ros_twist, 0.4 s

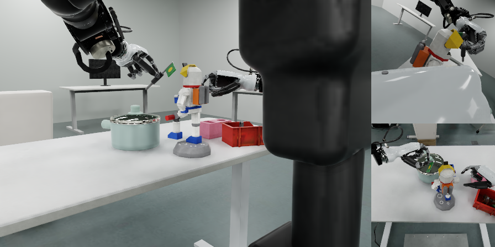R 400 -107 191, -14 98 -11, 85 17 49, 43, tips -68 128 182, -65 184 195, -65 125 142, -84 131 131, -103 137 119. L 454 46 243, -24 -84 -48, 81 -45 37, 10, tips 38 119 194, 42 164 208, 46 124 155, 66 127 146, 87 134 139. Camera -271 556 254, 75 -64 -18, -65 -76 0

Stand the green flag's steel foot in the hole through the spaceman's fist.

right_twist: {linear: {x: 0.000, y: 0.000, z: 0.000}, angular: {x: 0.00, y: 0.00, z: 0.00}}
right_gripper: {position: 0.050}
right_thumb: {thumb_x: 0.000, thumb_y: 0.000, thumb_z: 0.000}
right_index: {index_x: 0.000, index_y: 0.000, index_z: 0.000}
right_middle: {middle_x: 0.000, middle_y: 0.000, middle_z: 0.000}
right_ring: {ring_x: 0.000, ring_y: 0.000, ring_z: 0.000}
right_little: {little_x: 0.000, little_y: 0.000, little_z: 0.000}
left_twist: {linear: {x: 0.062, y: -0.159, z: 0.099}, angular: {x: -0.97, y: 0.84, z: 0.29}}
left_gripper: {position: 0.000}
left_thumb: {thumb_x: 0.000, thumb_y: 0.000, thumb_z: 0.000}
left_index: {index_x: 0.000, index_y: 0.000, index_z: 0.000}
left_middle: {middle_x: 0.000, middle_y: 0.000, middle_z: 0.000}
left_ring: {ring_x: 0.000, ring_y: 0.000, ring_z: 0.000}
left_little: {little_x: 0.000, little_y: 0.000, little_z: 0.000}
